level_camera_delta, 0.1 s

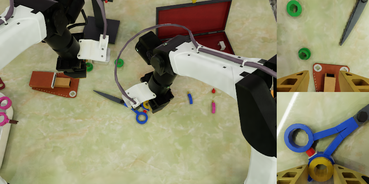R 57 683 284, -20 97 -12, -52 0 85, 30. L -134 599 358, 21 97 9, -1 9 -100, 36. Camera 707, 3 91 42, 100 -4 0

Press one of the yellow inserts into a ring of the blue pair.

R500500500500500500512 L500500500500500500500
